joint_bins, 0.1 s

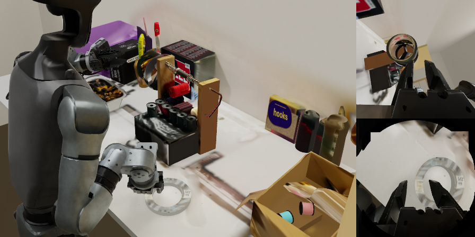R joints 5 -14 27 -48 -57 68 73, 150 -92 22, 31 39 -87, 78 -63 0, 46. L joints -33 67 6 52 -74 71 -85, 290 276 206, 67 -71 22, -33 -1 94, 21. Camera -225 -757 708, 48 69 -53, 82 -57 0

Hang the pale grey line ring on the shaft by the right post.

131 130 124 129 133 122 124 140 128 128 128 128 128 128 128 69
